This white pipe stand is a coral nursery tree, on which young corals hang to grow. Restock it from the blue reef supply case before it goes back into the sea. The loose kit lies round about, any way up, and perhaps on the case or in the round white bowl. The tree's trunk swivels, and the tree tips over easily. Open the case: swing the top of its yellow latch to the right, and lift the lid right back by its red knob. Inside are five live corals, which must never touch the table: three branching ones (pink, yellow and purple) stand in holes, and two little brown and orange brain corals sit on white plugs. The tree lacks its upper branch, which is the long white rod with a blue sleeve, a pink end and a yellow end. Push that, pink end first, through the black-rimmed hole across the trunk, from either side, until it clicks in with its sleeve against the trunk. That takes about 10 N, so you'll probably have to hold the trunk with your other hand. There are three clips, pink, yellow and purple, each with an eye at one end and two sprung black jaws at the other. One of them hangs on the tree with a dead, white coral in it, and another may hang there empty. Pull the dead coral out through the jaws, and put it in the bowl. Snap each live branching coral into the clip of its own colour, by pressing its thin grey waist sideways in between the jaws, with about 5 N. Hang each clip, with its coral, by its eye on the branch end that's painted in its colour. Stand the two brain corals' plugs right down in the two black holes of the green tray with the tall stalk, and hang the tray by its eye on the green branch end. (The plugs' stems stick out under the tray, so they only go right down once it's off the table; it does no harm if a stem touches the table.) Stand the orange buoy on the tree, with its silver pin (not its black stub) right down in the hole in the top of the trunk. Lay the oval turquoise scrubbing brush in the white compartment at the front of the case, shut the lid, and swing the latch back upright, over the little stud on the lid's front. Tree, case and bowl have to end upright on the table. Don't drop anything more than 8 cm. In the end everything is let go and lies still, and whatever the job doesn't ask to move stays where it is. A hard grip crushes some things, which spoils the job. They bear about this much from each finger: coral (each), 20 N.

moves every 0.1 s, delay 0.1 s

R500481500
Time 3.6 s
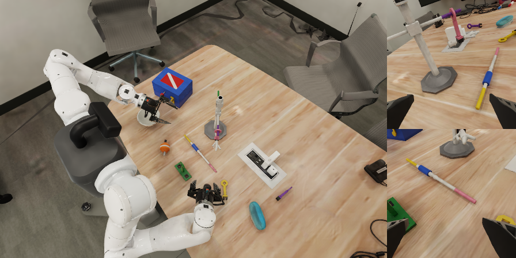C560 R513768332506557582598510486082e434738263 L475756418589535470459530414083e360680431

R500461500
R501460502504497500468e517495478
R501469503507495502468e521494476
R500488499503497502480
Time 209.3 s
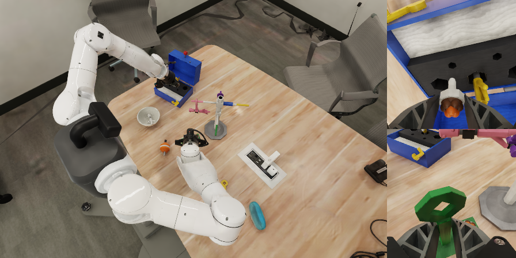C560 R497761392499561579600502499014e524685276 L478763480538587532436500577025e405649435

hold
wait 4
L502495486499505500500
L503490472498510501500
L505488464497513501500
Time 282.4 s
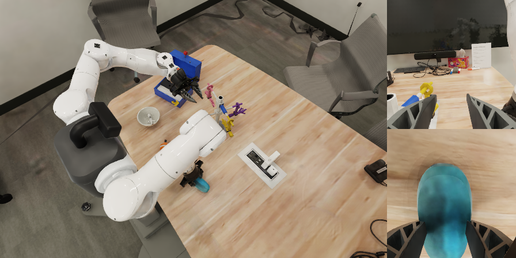C560 R507784336531594488564489576039e508649330 L507711409561506421420506440033e398675440

L499495510
L500495507498500500500
L500494506
L499496505498501500500
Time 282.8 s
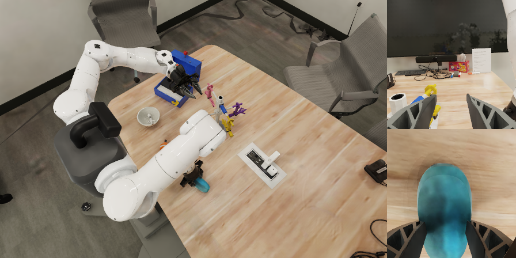C560 R507784336531594488564489576039e508649330 L507709413561503421421504439033e398676440

L500496505
L500497505498500499500
L500496503
L500498501
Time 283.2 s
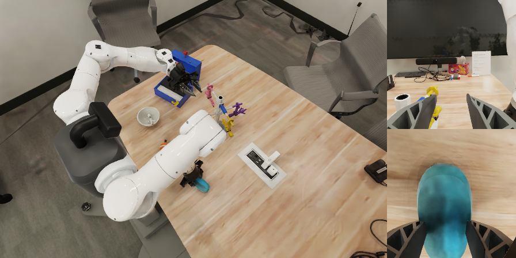C560 R507784336531594488564489576039e508649330 L506708415561501420420503439033e399676440

L501497500
L500498500
hold
L500498500
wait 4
R500500500500499500533
R500500500500499500533
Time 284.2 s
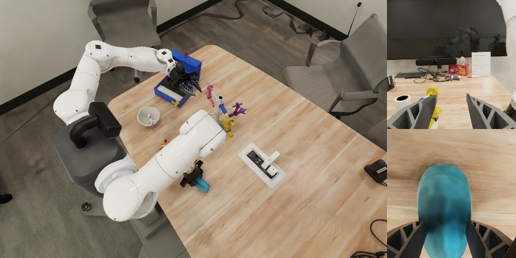C560 R507784336531594488564489576044e508649330 L506708415560500420420503440033e399676440

R500500499500500500523
R499500499500500500505
hold
hold
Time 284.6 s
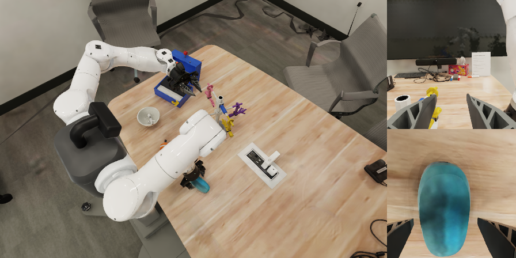C560 R507783336531594488563489577071e507647329 L506708415560500420420503440033e399676440

hold
R497491501
R495482501
R494468502
R494458502
R496460504498498502500
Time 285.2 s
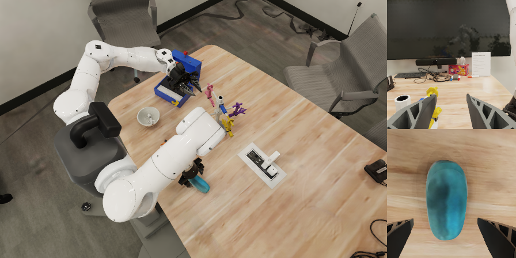C560 R505772337531594488563489577071e504639326 L506708415560500420420503440033e399676440

R497466504495496504500
R498477507492493506500e479478499
R498486510489490508500e480488509
R500491512488488508500
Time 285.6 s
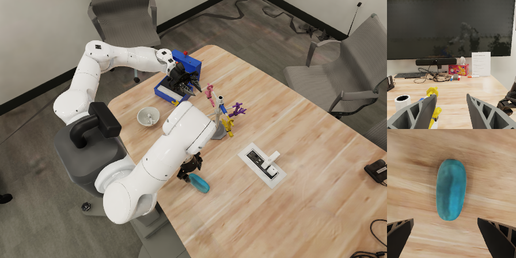C560 R503762337524595480557503582071e498629323 L506708415560500420420503440033e399676440

R499493513489488508500
R499496509494493504500
R501498505
hold
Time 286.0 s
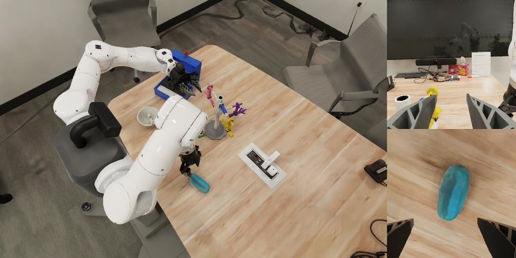C560 R502760341519594471546517587071e493628328 L506708415560500420420503440033e399676440

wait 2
R499501502501499501500e501500499
R494503506502496503500e503502500
R488506512502492506500e505505500
R480510517503488509500e508508502
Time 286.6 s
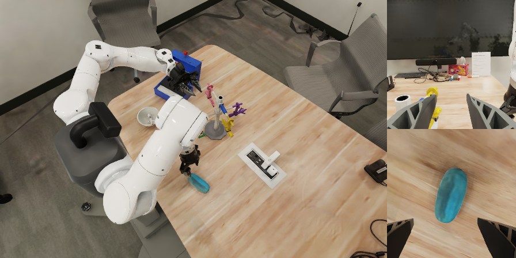C560 R501761343517595474541517589071e494629328 L506708415560500420420503440033e399676440

R474512523504485512500e510511502
R468512526505481514500e512513501
R464511528506478515500e514515501
R459509527506476516500e514517501
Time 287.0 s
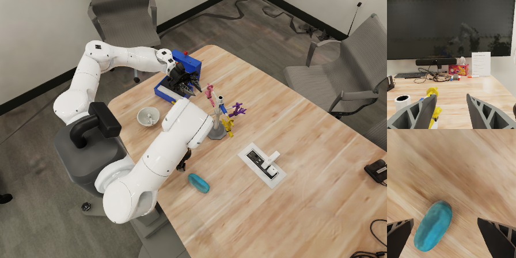C560 R490765352506598483514516598071e498633328 L506708415560500420420503440033e399676440

R456506527506475517500e515519501
R455503525506473517500e515520501
R457501523507471517500e516522500
R459499521508470516500e516523499
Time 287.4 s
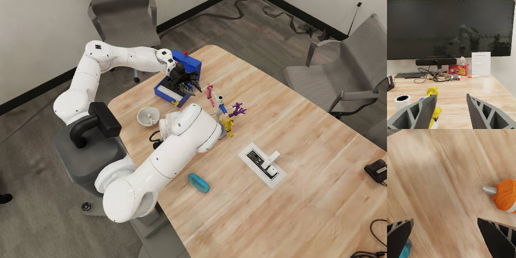C560 R470767364484598491466503594071e504642329 L506708415560500420420503440033e399676440

R464496519508470514500e515525499
R469495516508470511500e514525498
R476495515509471509500e514526498
R482495514509472507500e513526497
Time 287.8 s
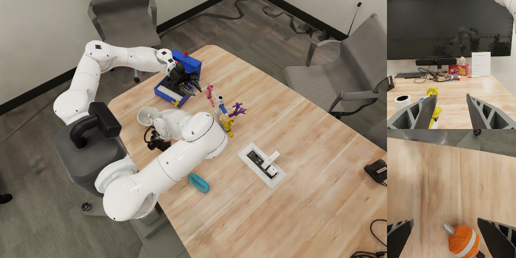C560 R458766371473596493433487573071e510650328 L506708415560500420420503440033e399676440

R490496514509474505500e512526496
R496497515508476503500e510525496
R503498515508478500500e509524495
R508499515509480499500e508523494
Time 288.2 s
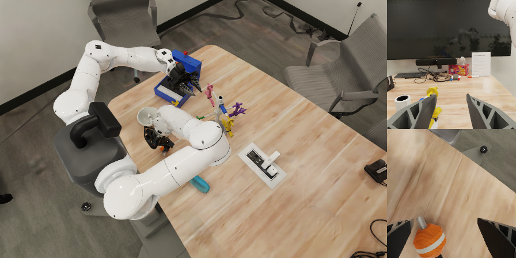C560 R455764376471595493411476539071e514660327 L506708415560500420420503440033e399676440

R511500514508482498500e507521494
R514501513507485496500e506519495
R515501513506488496500e505517495
R514501511504491496500e504515496
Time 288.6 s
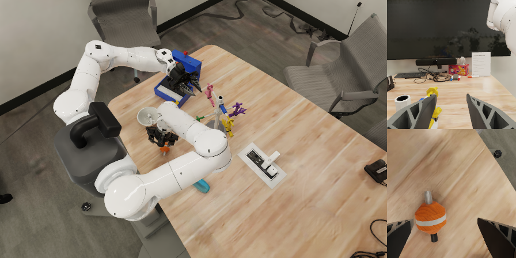C560 R460764382477597497403478512071e517668325 L506708415560500420420503440033e399676440

R513501509504493496500e503512496
R510501506503495497500e502508496
R506501503501497499500e502505498
R503500502e501503499
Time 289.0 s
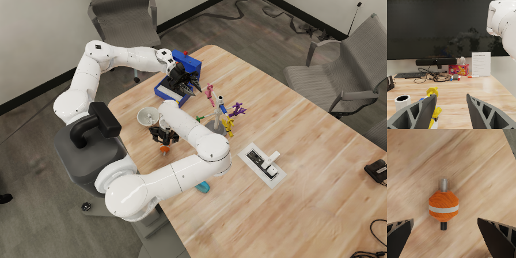C560 R465764385483598500402483501071e518673323 L506708415560500420420503440033e399676440

R501500500
hold
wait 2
R499507500
R498512500500501500500
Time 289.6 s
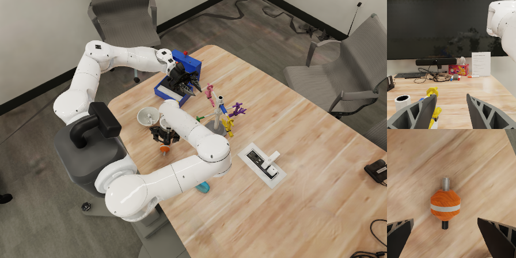C560 R466765385483598500402483500071e518673323 L506708415560500420420503440033e399676440

R497515500500502500500
R497515499e497500506
R497515499500502500500e496498507
R499514500
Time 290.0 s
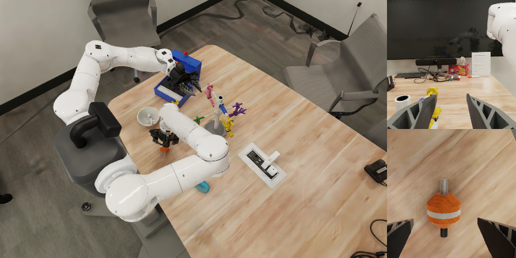C560 R464771385482598500402482502071e517676324 L506708415560500420420503440033e399676440

R498514500
R497515500
R497515500500501500500
R498511500e497499506
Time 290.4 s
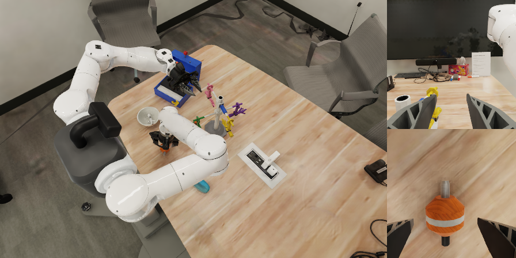C560 R464776385483599501402483503071e516678326 L506708415560500420420503440033e399676440

R498511500e496498507
R500512501
R498515500
R497509500
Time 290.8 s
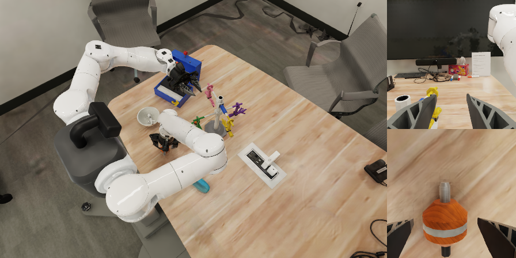C560 R463782385483599501402483504071e515680328 L506708415560500420420503440033e399676440

R498508500
R498510501
R498508499e497499505
R499502500e498495504
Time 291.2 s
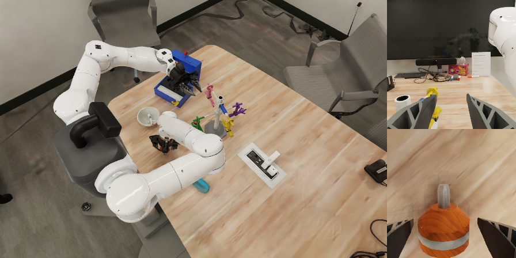C560 R462785385482598501402482504071e514682329 L506708415560500420420503440033e399676440

R502499501500500500494
R500500500500500500494
R500500500500500500487
R501500500500500500487
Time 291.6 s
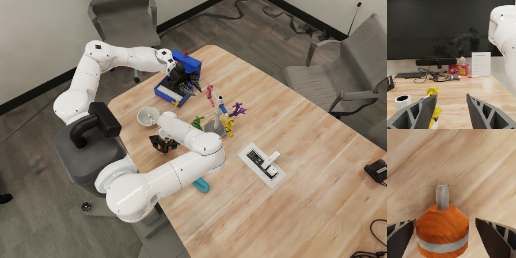C560 R462785385482598501402482504064e514681329 L506708415560500420420503440033e399676440

R501500501500500500487
R500500500500500500487
R500500500500500500487
R500500500500500500494
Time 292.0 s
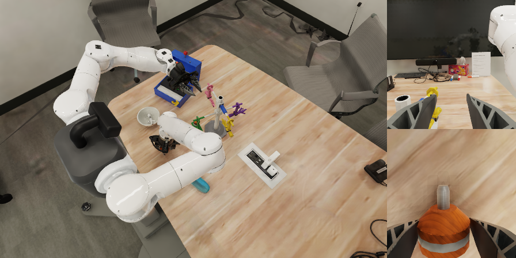C560 R462785385482598501402482504053e514681329 L506708415560500420420503440033e399676440

R500500500500500500494
R500489500500500500494
R500479500500500500504
R500464501
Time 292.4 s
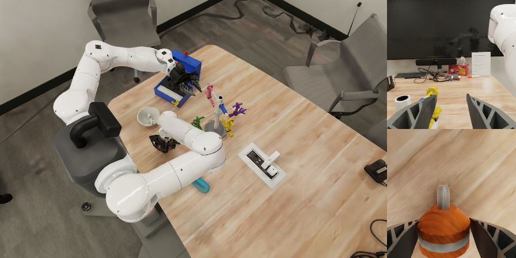C560 R462782385483598501402483504052e514679329 L506708415560500420420503440033e399676440

R500456500
R500471502
R500491501
hold
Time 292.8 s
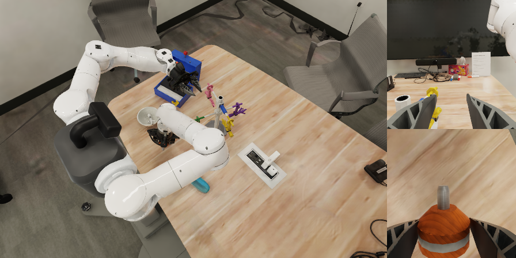C560 R462770385483598501402483504052e515670327 L506708415560500420420503440033e399676440

hold
R508493505507501499500
R516486512515503497500
R519480513518504497500
R518478509518503497500
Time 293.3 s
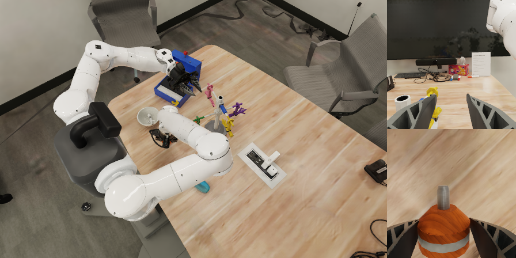C560 R467767388486598515401485505052e518669321 L506708415560500420420503440033e399676440

R521475507518503497500
R521474505518502497500
R522472505518503497500
R521472503518503497500
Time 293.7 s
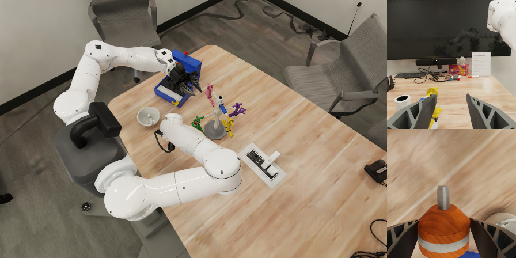C560 R477757391493591541401490506052e523667306 L506708415560500420420503440033e399676440

R522471504518503496500
R523470504518503497500
R523469505518503497500
R524469505517503497500
